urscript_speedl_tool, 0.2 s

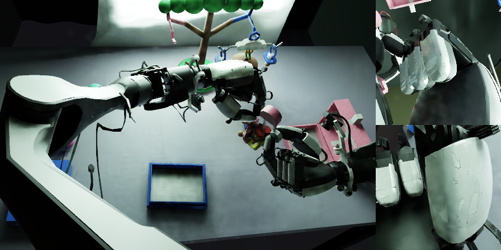R 237 538 349, -69 -21 69, 72 -24 65, 9, tips 15 89 76, 15 53 79, 21 74 13, 40 72 5, 56 71 -7. L 209 549 402, 70 28 -65, 71 -26 65, 0, tips 27 -82 73, 27 -55 75, 20 -73 15, 36 -72 4, 53 -71 -8. Camera 702, 9 83 55, 99 -11 0

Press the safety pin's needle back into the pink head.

speedl(in_tool([0.000, 0.000, 0.000, 0.00, 0.00, 0.00]), a=5) # right
rq_move(255) # right
set_thumb([0.000, 0.000, 0.000]) # right
set_index([0.000, 0.000, 0.000]) # right
set_middle([0.000, 0.000, 0.000]) # right
set_ring([0.000, 0.000, 0.000]) # right
set_little([0.000, 0.000, 0.000]) # right
speedl(in_tool([0.003, -0.001, 0.004, 0.01, -0.01, -0.01]), a=5) # left
rq_move(255) # left
set_thumb([0.000, 0.000, 0.000]) # left
set_index([0.000, 0.000, 0.000]) # left
set_middle([0.000, 0.000, 0.000]) # left
set_ring([0.000, 0.000, 0.000]) # left
set_little([0.000, 0.000, 0.000]) # left
